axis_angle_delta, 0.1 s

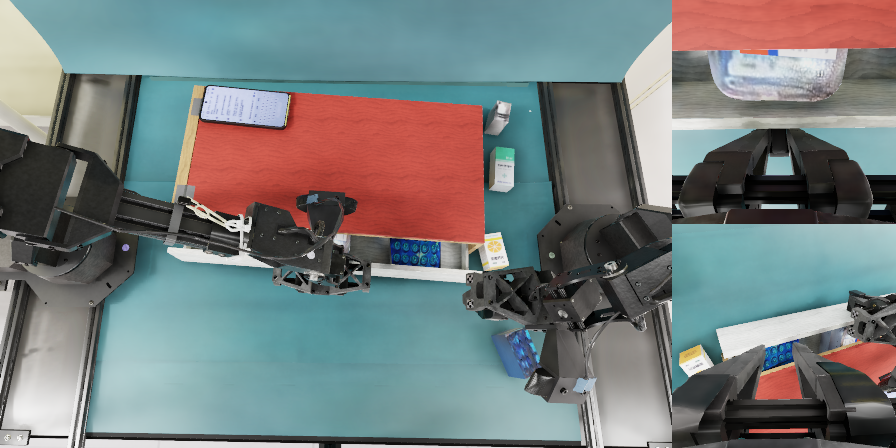R -96 -201 184, 2 42 -91, 6 91 42, 21. L -52 26 55, 0 -1 -100, -6 -100 1, 12. Camera -163 5 806, 28 0 -96, 2 -100 1

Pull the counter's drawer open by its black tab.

right gripper: 2.1
left position: -3.3 0.5 -0.8; rotation: 1.00 0.05 0.01 0.8; gripper: 0.0
